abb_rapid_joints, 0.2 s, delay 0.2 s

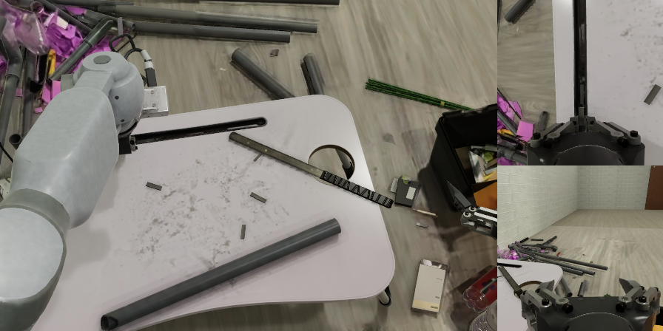R joints -67 81 59 107 0 -25 -43, 540 -347 129, 93 24 -26, 25 -97 1, 97. L joints 156 80 -84 -30 -34 18 48, 756 188 12, 34 6 -94, -94 0 -34, 8. Camera 138 68 981, 48 -8 -87, -16 -99 0
T_ROB_R: MoveAbsJ [-67.1,80.5,58.8,106.8,0.3,-25.1,-43.2], vmax, fine, tool0;
T_ROB_R: g_MoveTo 96.6;
T_ROB_L: MoveAbsJ [156.0,79.7,-84.4,-29.6,-33.7,18.0,47.6], vmax, fine, tool0;
T_ROB_L: g_MoveTo 8.2;

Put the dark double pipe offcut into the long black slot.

T_ROB_L: MoveAbsJ [154.8,79.0,-84.1,-31.5,-33.4,17.6,48.5], vmax, fine, tool0;
T_ROB_L: g_MoveTo 17.2;
